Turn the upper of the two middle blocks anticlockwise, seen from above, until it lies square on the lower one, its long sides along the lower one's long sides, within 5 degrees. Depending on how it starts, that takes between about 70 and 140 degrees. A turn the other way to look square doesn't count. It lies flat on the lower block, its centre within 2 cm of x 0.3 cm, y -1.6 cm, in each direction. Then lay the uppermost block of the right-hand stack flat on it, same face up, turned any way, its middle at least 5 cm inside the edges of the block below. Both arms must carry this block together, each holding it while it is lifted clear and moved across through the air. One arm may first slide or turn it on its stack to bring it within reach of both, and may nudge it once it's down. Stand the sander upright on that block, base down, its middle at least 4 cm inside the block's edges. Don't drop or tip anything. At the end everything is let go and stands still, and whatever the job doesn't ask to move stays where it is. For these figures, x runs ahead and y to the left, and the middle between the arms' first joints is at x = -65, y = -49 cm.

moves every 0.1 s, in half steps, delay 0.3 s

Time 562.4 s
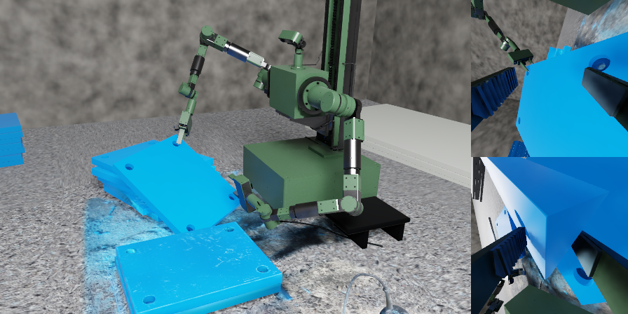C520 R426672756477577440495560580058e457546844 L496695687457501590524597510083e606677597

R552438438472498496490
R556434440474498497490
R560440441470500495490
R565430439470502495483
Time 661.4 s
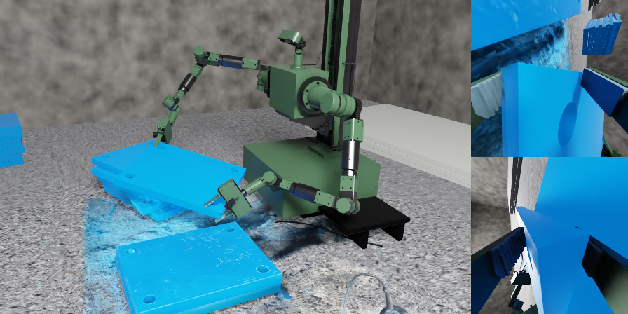C520 R395678758472553420496582556058e449576860 L473711645415552491447415505080e605683608

R495496496 L503494499
R498496499 L498494499
L498494499
L498492499
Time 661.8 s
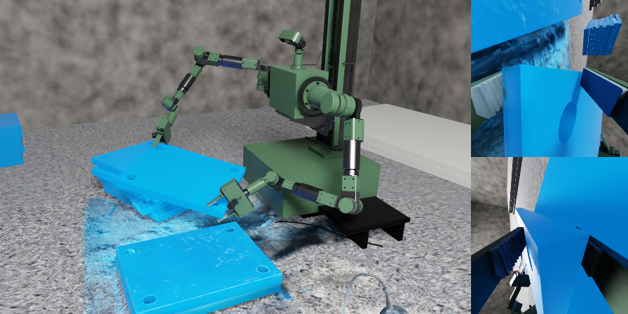C520 R394679757473554420495582557058e449576858 L475711645415553491447415503080e607683608

R498496499 L496492499
R498498499 L496494499
L498494499
L498492499
L498494499
L498494499
L498496499
L498496499
hold
R499502502
L499498497
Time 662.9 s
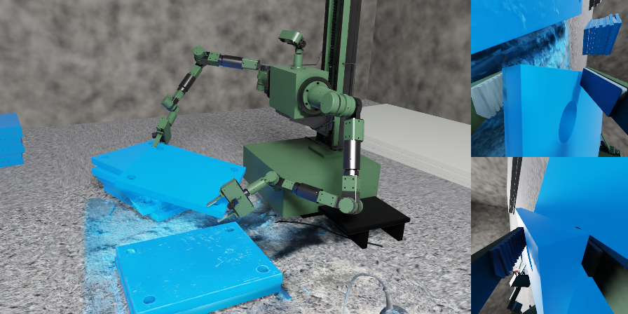C520 R394679757473554420496582557058e449576858 L475711645415553491447415504079e607683608

R499502502
R501504503
R501504503 L500502500
R501504504
R501506504 L498500499
R500508506
